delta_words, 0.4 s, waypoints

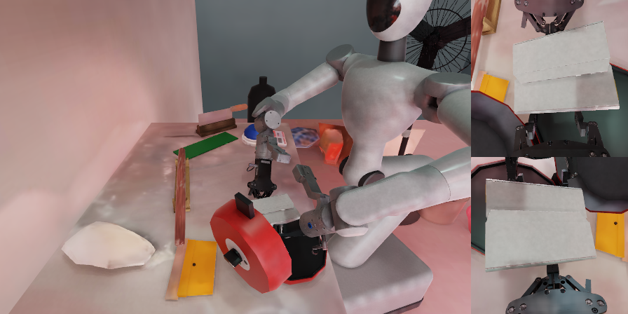R 73 552 661, -9 76 -65, -93 -30 -22, 0. L 109 551 536, -40 75 52, 92 31 25, 57. Camera 646, 0 51 86, 100 1 0

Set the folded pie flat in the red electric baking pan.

R right 34 up 8 near 47 tipnear 2 ccw 1 L right 25 down 2 near 24 tipaway 1 cw 2 close 1
